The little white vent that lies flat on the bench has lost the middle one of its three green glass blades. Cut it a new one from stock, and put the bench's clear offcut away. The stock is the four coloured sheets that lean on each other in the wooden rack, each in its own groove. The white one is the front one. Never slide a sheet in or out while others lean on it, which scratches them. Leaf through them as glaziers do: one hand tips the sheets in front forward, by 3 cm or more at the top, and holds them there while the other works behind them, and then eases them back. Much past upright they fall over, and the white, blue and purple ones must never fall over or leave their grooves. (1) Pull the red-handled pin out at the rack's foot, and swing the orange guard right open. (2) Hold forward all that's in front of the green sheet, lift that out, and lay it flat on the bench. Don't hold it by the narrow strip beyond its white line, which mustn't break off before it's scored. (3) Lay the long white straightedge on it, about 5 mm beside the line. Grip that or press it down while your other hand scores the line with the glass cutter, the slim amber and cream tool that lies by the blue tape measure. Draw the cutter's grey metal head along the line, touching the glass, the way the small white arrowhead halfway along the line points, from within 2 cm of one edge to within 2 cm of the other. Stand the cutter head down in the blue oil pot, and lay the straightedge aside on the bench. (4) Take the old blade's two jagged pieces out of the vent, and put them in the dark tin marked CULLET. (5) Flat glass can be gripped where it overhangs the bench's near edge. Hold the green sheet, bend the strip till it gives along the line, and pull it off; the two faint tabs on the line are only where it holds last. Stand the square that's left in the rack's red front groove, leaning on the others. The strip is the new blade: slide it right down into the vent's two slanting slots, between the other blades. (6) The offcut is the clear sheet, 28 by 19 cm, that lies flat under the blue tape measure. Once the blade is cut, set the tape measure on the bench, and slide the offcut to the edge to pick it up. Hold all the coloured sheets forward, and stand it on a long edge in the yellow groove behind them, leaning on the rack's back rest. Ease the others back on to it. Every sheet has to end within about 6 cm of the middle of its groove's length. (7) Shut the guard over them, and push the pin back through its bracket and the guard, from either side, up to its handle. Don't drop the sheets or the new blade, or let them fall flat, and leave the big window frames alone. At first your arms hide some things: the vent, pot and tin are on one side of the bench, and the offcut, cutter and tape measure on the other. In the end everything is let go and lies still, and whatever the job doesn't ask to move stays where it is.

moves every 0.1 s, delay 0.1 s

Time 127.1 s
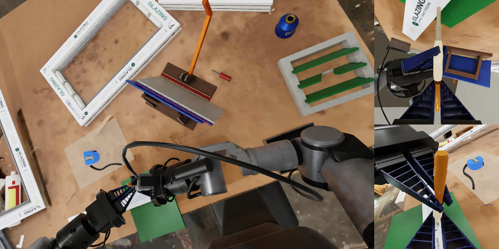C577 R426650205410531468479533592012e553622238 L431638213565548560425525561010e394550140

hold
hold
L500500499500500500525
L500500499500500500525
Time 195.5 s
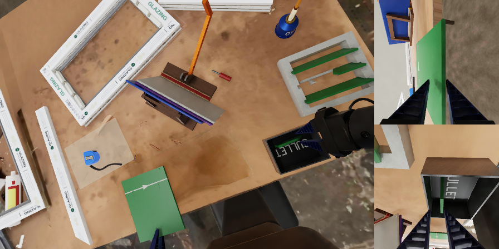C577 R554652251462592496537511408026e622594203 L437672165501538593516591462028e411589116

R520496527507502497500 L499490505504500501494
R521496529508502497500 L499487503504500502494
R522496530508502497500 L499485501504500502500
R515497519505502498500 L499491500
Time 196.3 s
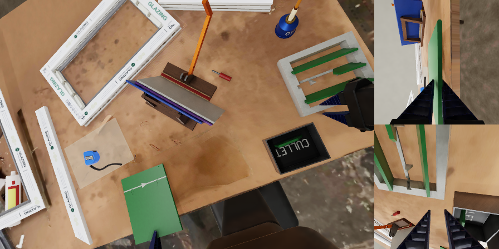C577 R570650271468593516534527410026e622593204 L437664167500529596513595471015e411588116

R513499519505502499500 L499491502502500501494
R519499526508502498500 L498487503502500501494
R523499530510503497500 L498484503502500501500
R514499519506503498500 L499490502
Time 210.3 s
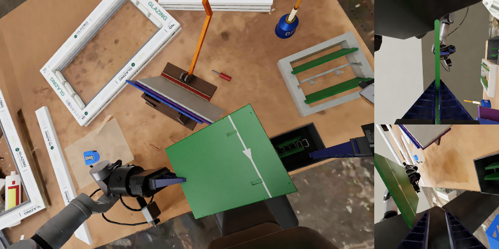C577 R544611240415549479552585490030e623592200 L476615223596472507527595512007e395585177

R474475511506486512500e499497542
R471477511506486512500e496496543
R478486508504490509500
R485492505502494506500
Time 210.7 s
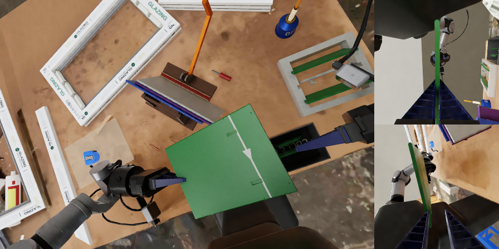C577 R534601244414537466537592507030e622591216 L476615223596472507527595512007e395585177

R489495503501496504500
R491496503501497503500
R493497503501497502500
R494497502501498502500e500495508
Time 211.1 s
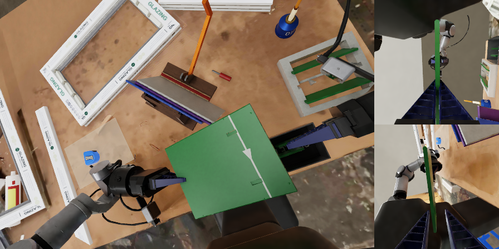C577 R530599245414533462532594511030e619593222 L476615223596472507527595512007e395585177

R494497502501498502500e500495507
R495498502500498502500
R495498502500498502500
R496499501
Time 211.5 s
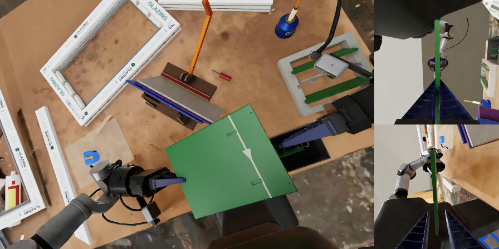C577 R527598246414531459528595513030e619592226 L476615223596472507527595512007e395585177

hold
hold
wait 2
R493502496
R487504494
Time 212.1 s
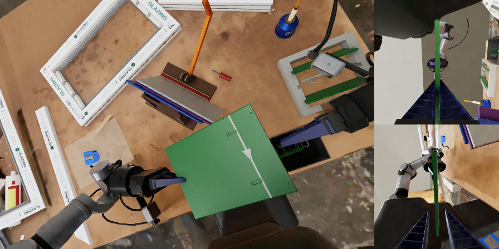C577 R526598246414531459528595513030e618592227 L476615223596472507527595512007e395585177

R487504493
R492502495
R493502496
R493503496
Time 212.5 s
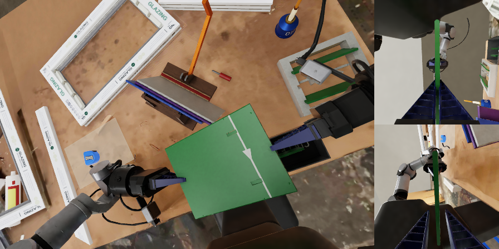C577 R522599244414531459528595513030e617593227 L476615223596472507527595512007e395585177

R494503496
R494502497
R494502497
R494502497
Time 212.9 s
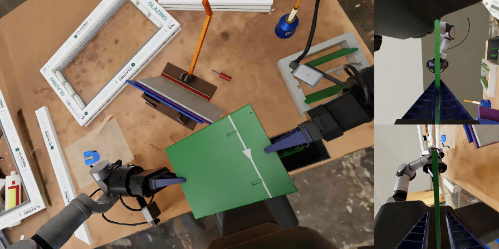C577 R520600243414531459528595513030e617594227 L476615223596472507527595512007e395585177

R495502497
R498501498501500500470
R499500499501500500470
R500500500500500500484
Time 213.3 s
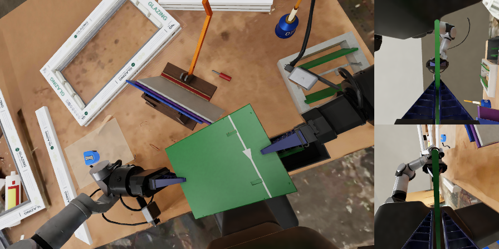C577 R518600242414531459528595514012e617594227 L476615223596471507528595512007e395585177

R500500500500500500495
R500500500500500500494
R500500500500500500495
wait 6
R500500500498500503494
R501501500497500506494
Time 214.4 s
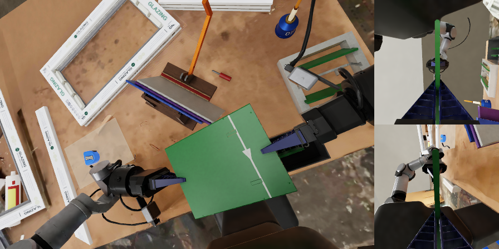C577 R518601242414531459527595514007e616595227 L476615223596471507528595512007e395585177

R501501500496500508494
R501501500496500508494
R500501500496500508494
R500501500496500507494
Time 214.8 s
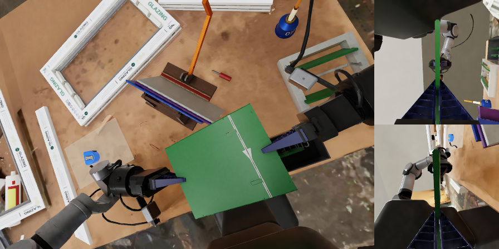C577 R518601242412520457517598509007e614600224 L476615223596471507528595512007e395585177

R501501500496500507494
R501501500496500508494
R501501500496500508494
R500501500496500507494
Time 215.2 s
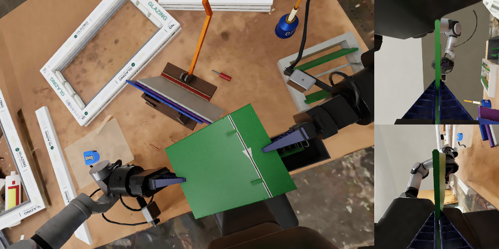C577 R519602243410508457507600505007e612604222 L476615223596471507528595512007e395585177

R500501500496500507494
R501501500496500508494
R501501500496500508494
R500501500496500508494
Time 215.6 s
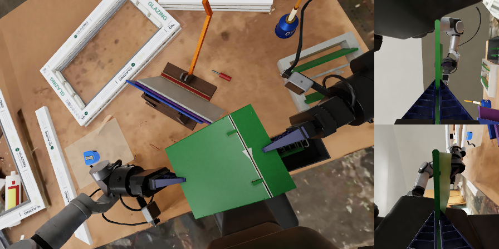C577 R519603243410497456497600499007e609609220 L476615223596471507528595512007e395585177

R505501502498500505494
R510501504499500503494
R513501506
R512502506e508490504
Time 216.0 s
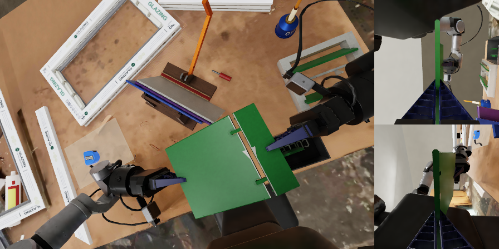C577 R521603243411490456490599496007e607610219 L476616223596472507527595512007e395585177

R510501505e510488504
R505502502
R504502502
R505501502
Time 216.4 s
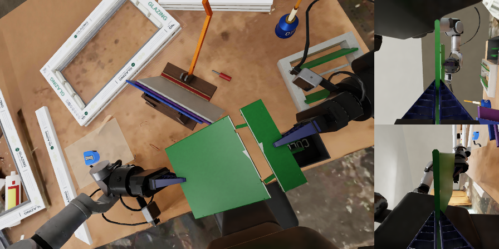C577 R524604245411490457490599496007e610607221 L476615223596471507528595512007e395585177

R506501503
R507501503e507490503
R507500503e508489504
R504502501
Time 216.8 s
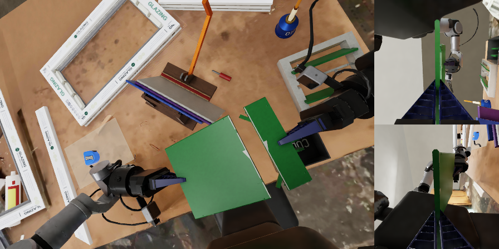C577 R527604246411489456490599497007e611606221 L476615223596471507528595512007e395585177

R501501500
hold
hold
hold
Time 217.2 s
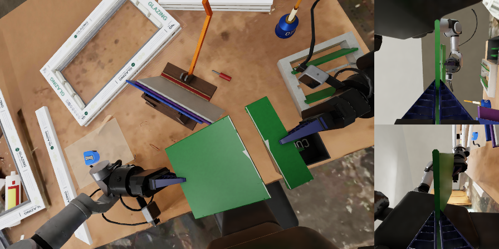C577 R527604247411490457490599496007e612605222 L476615223596471507528595512007e395585177

hold
hold
L494499506493495500494
L489499512487490500494
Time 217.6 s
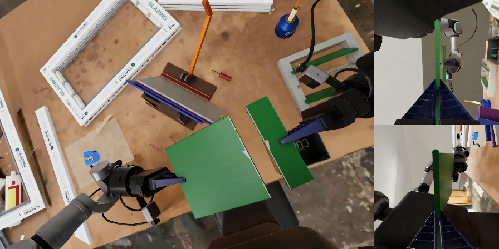C577 R527604247411489457490599496007e612605222 L475615224595472509527596511007e395584176

L486499512485488500493
L487499511486488500493
Re506492503 L488498512486487500493
Re506490503 L489497513486488499493
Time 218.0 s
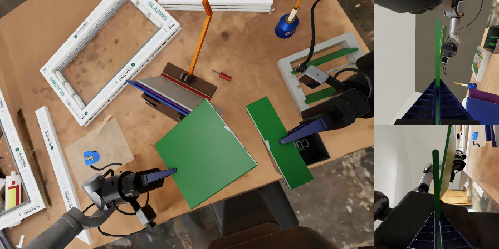C577 R527604247411489457490599497007e612604222 L469615230592476532527596496007e392579169

L489496514486488499494
L489496517485487499494
L491495518486487498494
L492494519487488498494
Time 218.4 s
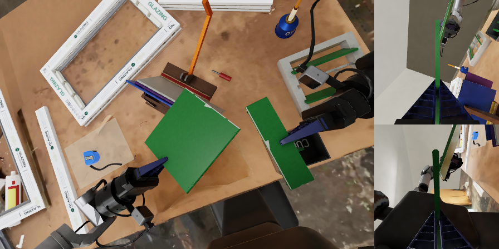C577 R527604246411489456490599496007e613602223 L464614237583484554530593481007e390572162

L492493522487487498494
Re504493502 L492491524487487498494
Re505492503 L495489525487488497494
L496489526488488497494
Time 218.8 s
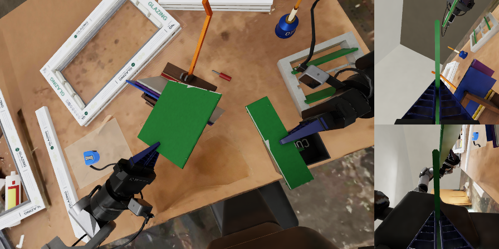C577 R527604247411489457490599497007e614601223 L459612247569494572539587470007e390565157

L497488528489487497494
L497488529488487497494
L500487530488488496494
L501486531489488496494
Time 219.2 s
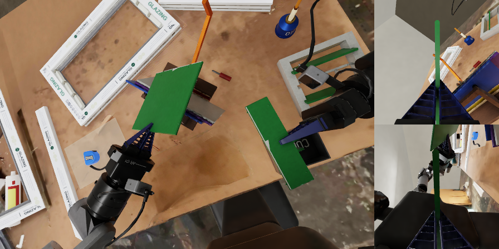C577 R527604246411489456490599496007e615600223 L456609260552506585550578463007e390562157

L503485532490488495494
Re504493502 L503484534489487494494
Re504492503 L504488523493492496494
L505488524493491497494e504494527
